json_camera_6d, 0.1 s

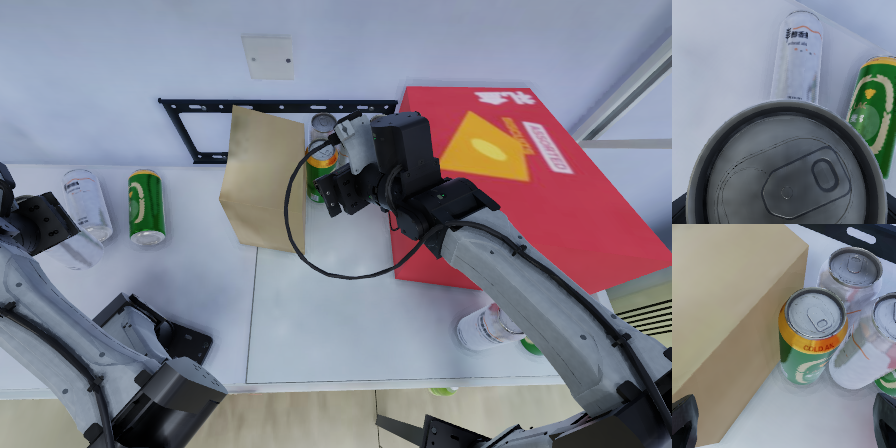R 7 -89 579, -50 -29 81, 80 -51 31, 91. L -453 4 515, -41 -12 90, 81 -50 30, 67. Camera 693, 6 -45 -89
{"right": {"position": [0.007, -0.089, 0.579], "rotation": [-0.327, -0.807, -0.492, 0.800, -0.513, 0.310], "gripper": 0.091}, "left": {"position": [-0.453, 0.004, 0.515], "rotation": [-0.416, -0.858, -0.301, 0.812, -0.500, 0.302], "gripper": 0.067}}

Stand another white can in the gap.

{"right": {"position": [0.022, -0.074, 0.512], "rotation": [-0.298, -0.814, -0.499, 0.827, -0.481, 0.291], "gripper": 0.092}, "left": {"position": [-0.435, -0.041, 0.476], "rotation": [-0.327, -0.863, -0.386, 0.836, -0.455, 0.307], "gripper": 0.025}}
